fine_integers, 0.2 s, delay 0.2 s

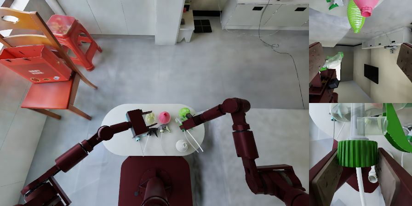R 391 -164 267, -13 46 -88, 36 -80 -48, 30. L 446 17 234, 35 -83 -44, 92 39 -1, 73. Base. Head 0 70. Camera 271 1 977, 34 0 -94, 0 -100 0
39079,-16359,26668,-25855,-5310,542,3023,44582,1723,23366,11566,17577,-7364,7316,0,0,0,-1,12217

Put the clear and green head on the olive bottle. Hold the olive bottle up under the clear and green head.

39078,-16370,26667,-25856,-5307,542,0,44653,4489,22349,9916,16200,-7643,7396,0,18,1,-4,12210
